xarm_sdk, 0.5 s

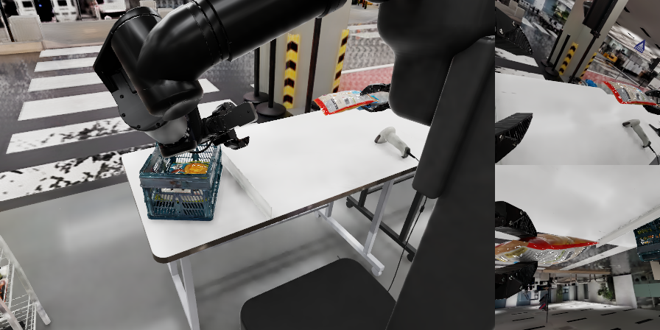R 393 -299 242, 78 55 -31, 29 12 95, 34. L 416 194 240, 58 -75 -33, -60 -11 -79, 83. Camera -361 584 660, 74 -39 -55, -47 -88 1
right.set_servo_cartesian([392.7, -298.8, 242.1, 107.9, -3.9, 124.1])
right.set_gripper_position(310)
left.set_servo_cartesian([415.8, 193.7, 239.8, -112.6, -31.0, -130.4])
left.set_gripper_position(753)

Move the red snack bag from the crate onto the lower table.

right.set_servo_cartesian([378.4, -408.8, 219.5, 105.3, -1.1, 103.0])
right.set_gripper_position(286)
left.set_servo_cartesian([416.3, 244.4, 238.5, -129.5, -34.8, -104.8])
left.set_gripper_position(758)
